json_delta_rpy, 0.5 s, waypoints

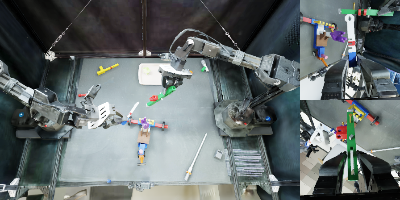R 31 -91 279, -51 37 -78, 20 -83 -52, 18. L -90 79 292, 18 -76 -63, 11 -62 78, 16. Camera -319 -5 974, 41 -2 -91, -2 -100 2

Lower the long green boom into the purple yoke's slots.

{"right": {"position": {"x": -24.4, "y": 36.9, "z": 25.7}, "rotation": {"roll": 9.1, "pitch": 0.8, "yaw": 7.9}, "grip": 0.00}, "left": {"grip": 0.00}}
